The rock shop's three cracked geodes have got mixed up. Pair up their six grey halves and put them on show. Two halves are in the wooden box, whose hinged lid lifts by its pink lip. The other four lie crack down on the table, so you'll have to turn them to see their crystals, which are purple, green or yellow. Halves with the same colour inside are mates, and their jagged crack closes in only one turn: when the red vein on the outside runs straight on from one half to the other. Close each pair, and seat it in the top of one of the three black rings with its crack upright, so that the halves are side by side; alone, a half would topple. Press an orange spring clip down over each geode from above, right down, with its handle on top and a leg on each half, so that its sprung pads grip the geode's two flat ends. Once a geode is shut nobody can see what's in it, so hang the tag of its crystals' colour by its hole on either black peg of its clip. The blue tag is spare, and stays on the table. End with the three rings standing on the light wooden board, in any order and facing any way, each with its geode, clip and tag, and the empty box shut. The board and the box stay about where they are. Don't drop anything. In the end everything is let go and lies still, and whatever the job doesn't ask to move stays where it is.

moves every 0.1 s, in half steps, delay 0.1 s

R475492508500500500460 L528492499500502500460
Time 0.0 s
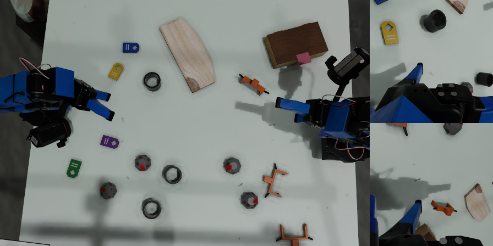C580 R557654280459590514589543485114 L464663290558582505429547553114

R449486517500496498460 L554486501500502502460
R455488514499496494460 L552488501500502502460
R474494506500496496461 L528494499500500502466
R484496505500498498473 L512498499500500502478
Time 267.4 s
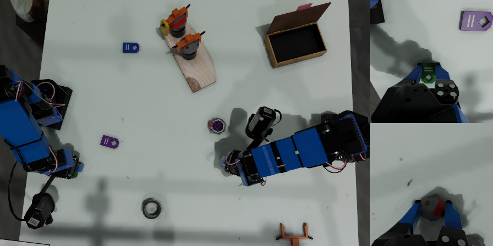C580 R531677255499600500594501465035 L442676255498600499402499522023

hold
R500470500500500502490 L500464500
R498436498 L500430502
R495450512499512506490 L503446488492502497490
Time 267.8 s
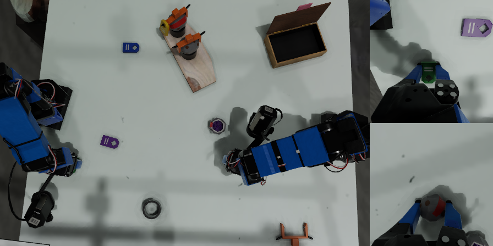C580 R532675256503600501593498464035 L441672257496600504402496521023

R494482527499524506490 L501482492494502497490
R499490536500534502490 L514494495490488497490
R502488540500536500490 L526494496483474493490
R500488540500534502490 L534492495479468492490
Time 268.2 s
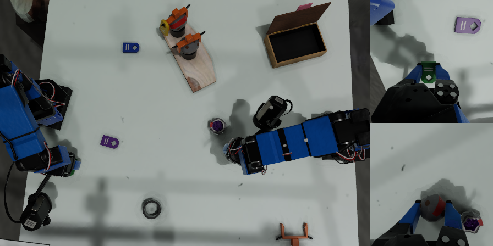C580 R531670262501600500585500448035 L443668256498600499401498516023

R501490538500534502490 L534494497481470492490
R497486538500534504490 L536492499481468490490
R493484537501534506490 L538492501481466490490
R495488539500536504490 L538492503481466490490
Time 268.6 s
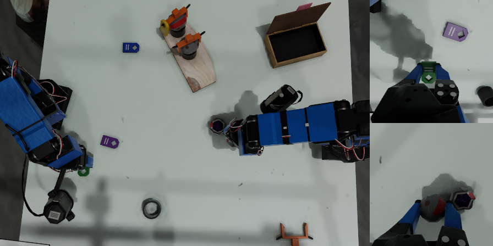C580 R531669270500600500569500428035 L451667256505599488400504491023

R502492540500536500490 L539492507481468488490
R500494524500522500490 L539492509481468488490
R497494506500506502490 L539492511483466487490
R496494498 L537490513483468487490
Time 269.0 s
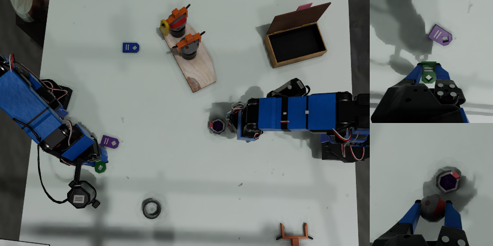C580 R532668277501600500554499416035 L459667258516596479406508466023

R498496498 L537490515483468486490
R496494498 L538490517483468486490
R498494498 L538490519485468485490
R498496498 L536490523484468483490
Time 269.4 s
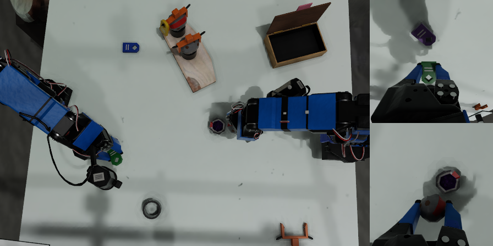C580 R532668277502600500554499416035 L467666262530592475419511443023

L534490525484468483490
L535490527486468483490
L535490529486468483490
L533492533486468483490
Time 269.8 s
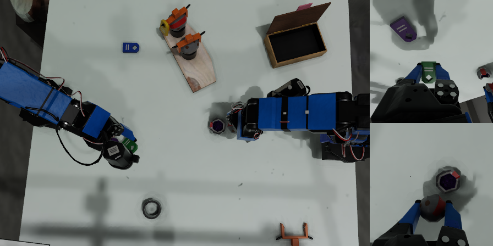C580 R532668277502600500554499416035 L474665268545586476436512424023

L529496536489468485490
L528496538489468485490
L528492540488468481490
L526492542490468481490
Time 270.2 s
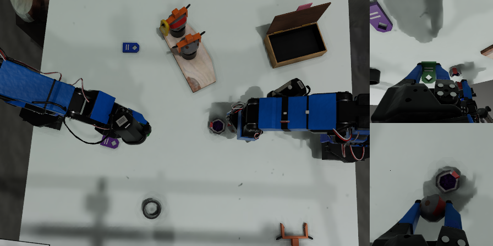C580 R532668277501600500553499416035 L481664276560578481458511410023

L524492542490468483490
L522492544490468481490
L518492547492468481490
L517492551492468481490
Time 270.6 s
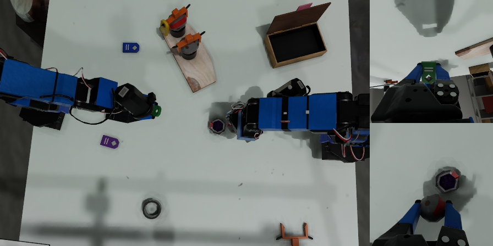C580 R532668277501600500553499415035 L486663286572569492482508402023

L517490553494468478490
L511490553494470478490
L509490553494470478490
L507490554496470478490
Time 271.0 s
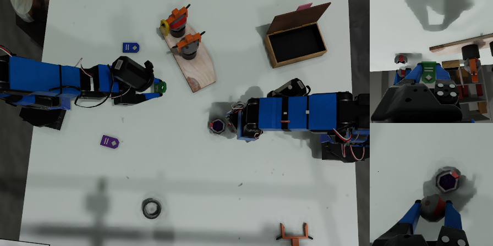C580 R532668277501600500553499415035 L489662298581558508507504400023

L509484555498470476490
L505486552498474478490
L502488544498478482490
L501488536499482484490
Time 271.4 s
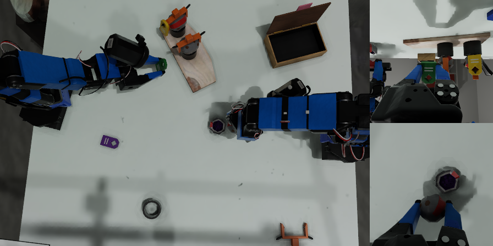C580 R532668277501600500553499415035 L489661309584548524528499404023

L504488520501490488490
L509490515501494490490
L512492517501494490490
L512492517503494490490
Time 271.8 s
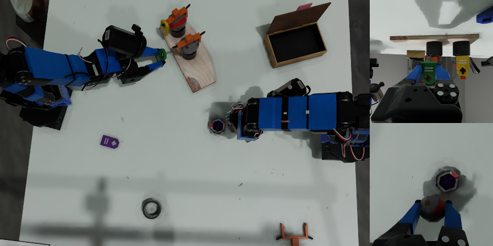C580 R532668277501600500553499415035 L489661314584544530535497407023

L511490511501496492490
L513490507501498492490
L515496507501500494490
L517496507
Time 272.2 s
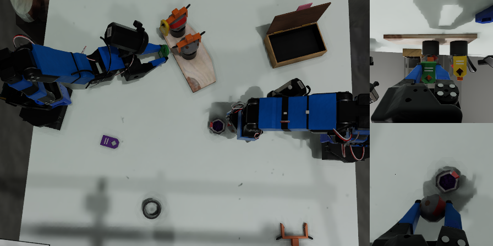C580 R532668277501600500553499415035 L491662316584543532538496407023

L517494509501500494490
L512492505501500494490
L508488503501500494490
L506488501501500494490
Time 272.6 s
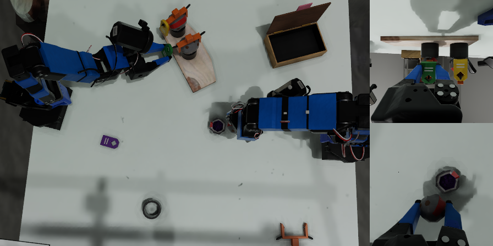C580 R532668277501600500553499415035 L492663317584543533538496408023

L506488501501500494490
L504488502501500494490
L506488499501500494490
L504492500
L502494500
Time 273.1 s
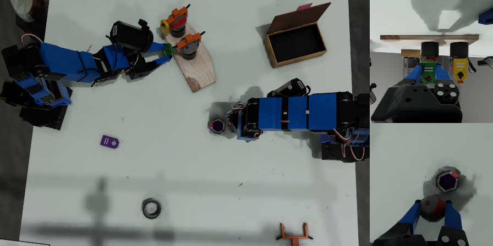C580 R532668277501600500553499415035 L493663317584542533538496408023

L502496500
L502496500
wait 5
R474500498 L502496496500502500490
R456500498 L503494492
R470504499 L501500494498502502490
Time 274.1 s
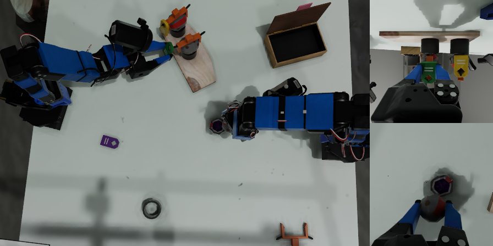C580 R528666277499600500553501415035 L493661317586540533538495408023

R482506498500502498490 L502510504498500504490
R480506500 L507514509498498504490
R486510499 L509516509
R492512499500500500490 L511514507
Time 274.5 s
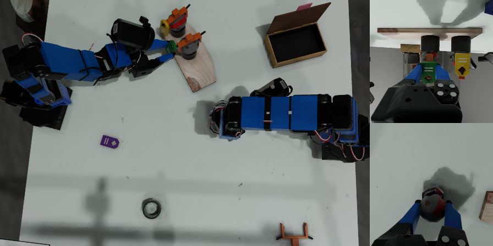C580 R522667277498600500552501414035 L495661318586539533538495408023

R502518498500500498490 L504510504
R506520497500500496490 L498506502
R508518497499500494490 L498504500
R506518497 L498506500
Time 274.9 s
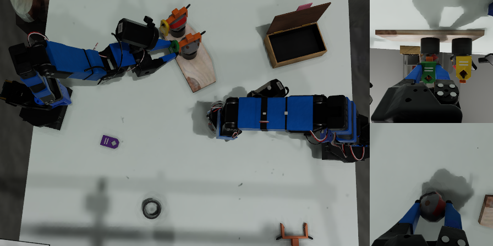C580 R522668277498600500551501414035 L496662318586539533538495408023

R506520497 L498506500
R504518498 L498506500
R506518497 L498504500
R508520497 L498504500
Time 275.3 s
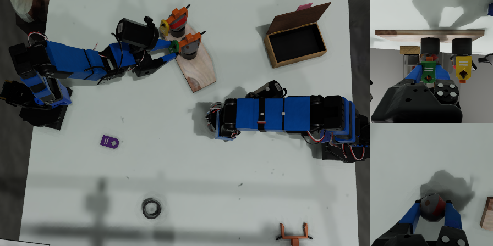C580 R521670277497600500551502414035 L496662318586540533538495408023

R508514497
R508510497
R506508497
R506508497
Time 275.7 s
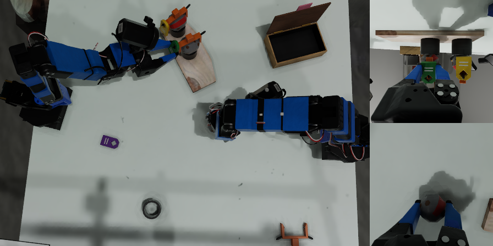C580 R521671277498600500551501414035 L496662318586540533538495408023

R508508497
R506508497
R504506498
R502504498
R502504500
R502504500
R502504498
hold
R502502500500500500514 L500500500500500500514
R502502500500500500512 L500502498500500500514
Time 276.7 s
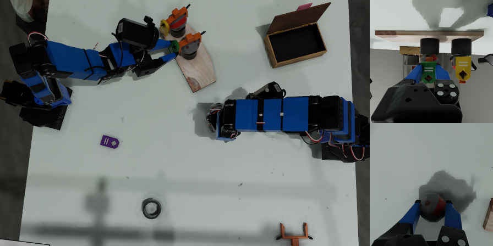C580 R522672277498600500551501414035 L496662319586540533538495408023

R502502500500500498510 L500502500500500500512
hold
hold
hold
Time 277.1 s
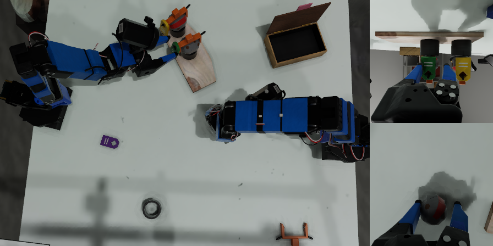C580 R522672277498600500552501415045 L496663319585540533538495408035

hold
R500496500500498502500 L501500494500502500500
R498494496 L505500488500504500500
R498492496 L505500488
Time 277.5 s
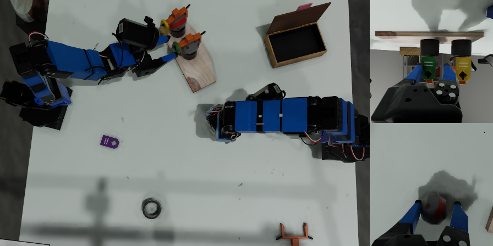C580 R522673277500600500552500415045 L496663319585540533538495408035

R496494498 L503500494
R496494498 L501500494
R496494496 L501500494
R498496498 L502500496
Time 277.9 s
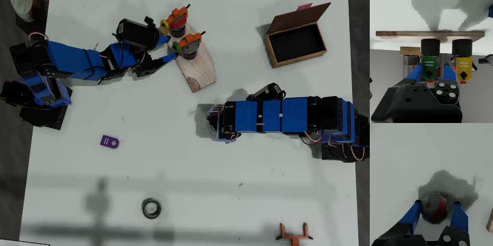C580 R523673277500600500552500415045 L496662318586540533538495408035

R496494498 L502500496
R496496498
hold
hold
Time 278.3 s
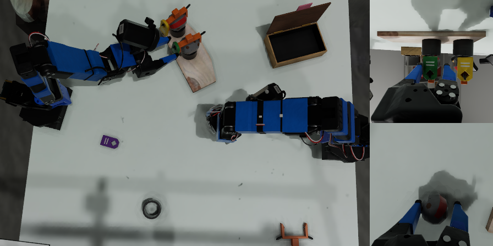C580 R522673276500600500552500415045 L496662318586540532537495407035

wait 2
R498470500500500502500 L475490488500500502516
R498440500 L448478479500500504516
R496450500 L454486482498500504511
R496482482500492504500 L477502490
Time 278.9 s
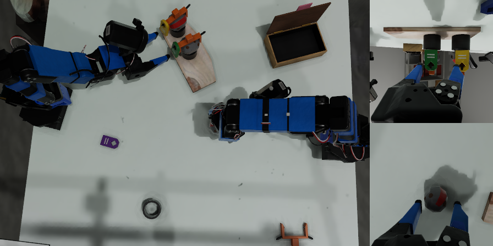C580 R523666276501600500552500415045 L491659315586540532537495407050

R505500463500486502500 L492504497
R509502443500480504500 L503498488500506504500
R516506434500476504500 L512496479498510504500
R515504442500478502500 L514492481500510502500
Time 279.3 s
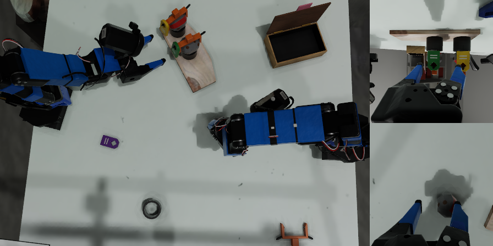C580 R523664267497600500562502422045 L490659313586542529534495406051

R519504444500480502500 L519488470500516502500
R524504438498478504500 L522490456498520504500
R528504437498476502500 L522488456498520504500
R531504441498474502500 L516490452501522506500
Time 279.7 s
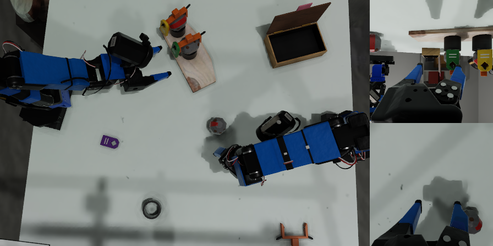C580 R528665254495600499574503433045 L493658305587546518522495403051

R537506442498474502500 L513490447501524506500
R537506444498476502500 L514490451501522506500
R541504448498474502500 L511492449503524506500
R548504450496474504500 L509498443503524508500
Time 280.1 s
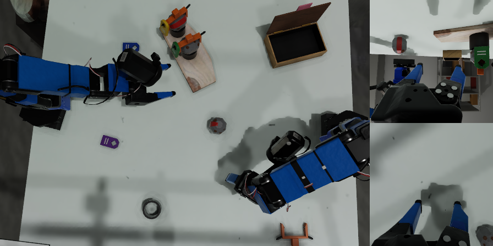C580 R535666242493600496586504448045 L496657294586551502506495400051

R546504454496476504500 L509500447501522508500
R549504459498474502500 L507498447501522508500
R555504461498474502500 L505502441501524510500
R551504465498476502500 L503500445503522508500
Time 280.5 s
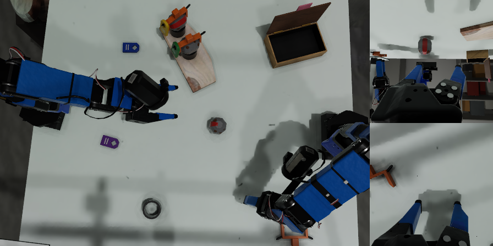C580 R545667232492599493594505466045 L498656282583555487488495401051

R554504471496474502500 L497500444503524508500
R562506472496472502500 L492502438503526508500
R556504477498476500500 L491504447503522506500
R557504483498476500500 L487506447503522508500
